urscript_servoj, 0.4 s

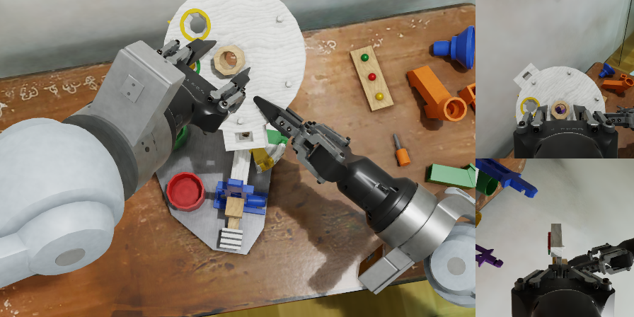R joints 0 32 -76 105 -49 -21 32, 517 -21 249, 62 78 11, -45 24 86, 8. L joints -51 -47 87 -115 -120 26 -33, 554 16 286, 62 -38 -69, -61 -78 -12, 46. Camera 308 -7 864, 23 2 -97, 0 -100 -2
servoj([0.0004, 0.5553, -1.3286, 1.8372, -0.8617, -0.3672, 0.5622]) # right
rq_move(235) # right
servoj([-0.8867, -0.8215, 1.5128, -2.0125, -2.0862, 0.4475, -0.5699]) # left
rq_move(140) # left

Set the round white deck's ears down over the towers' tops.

servoj([0.0000, 0.5577, -1.3268, 1.8384, -0.8618, -0.3706, 0.5660]) # right
rq_move(255) # right
servoj([-0.8862, -0.8244, 1.5168, -2.0131, -2.0862, 0.4493, -0.5757]) # left
rq_move(137) # left
